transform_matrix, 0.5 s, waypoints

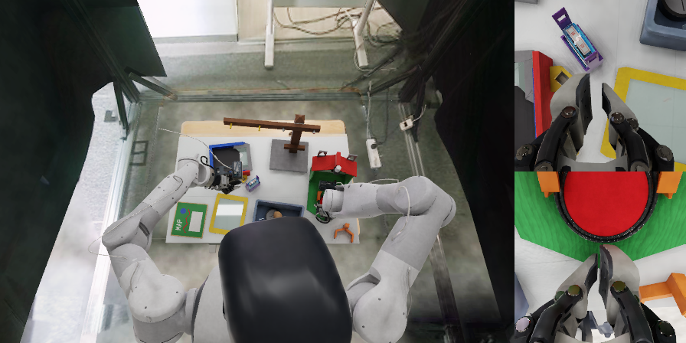R 346 -253 20, 9 -1 -100, -15 -99 -1, 0. L 455 106 80, 4 -71 -71, -100 -6 -1, 9. Camera 29 17 1239, 39 1 -92, 0 -100 -1
right matrix: 0.985 -0.148 0.088 0.346 -0.148 -0.989 -0.005 -0.253 0.088 -0.008 -0.996 0.020; gripper: 0.000
left matrix: 0.036 -0.998 0.044 0.455 -0.705 -0.056 -0.707 0.106 0.708 -0.006 -0.706 0.080; gripper: 0.009

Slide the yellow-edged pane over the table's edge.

right matrix: 0.985 -0.147 0.088 0.356 -0.147 -0.989 -0.005 -0.255 0.088 -0.008 -0.996 0.018
left matrix: 0.016 -1.000 0.019 0.454 -0.711 -0.025 -0.703 0.110 0.703 -0.002 -0.711 0.066; gripper: 0.007
